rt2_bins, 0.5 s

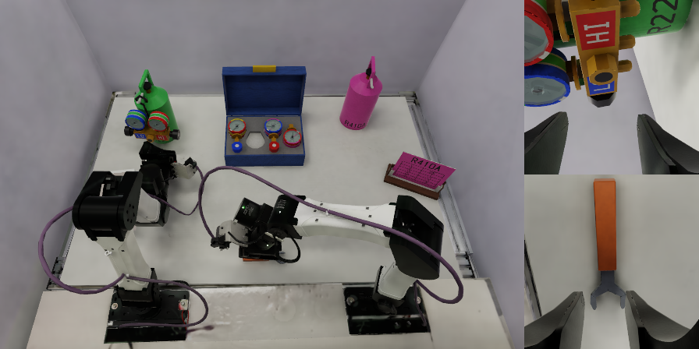R 117 4 76, 1 31 -95, 100 1 1, 27. L 436 349 93, 98 9 -18, -18 2 -98, 45. Camera -173 20 939, 52 -1 -85, -2 -100 0

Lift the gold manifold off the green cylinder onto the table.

0 129 128 128 128 128 128 180 128 128 128 128 128 128 134
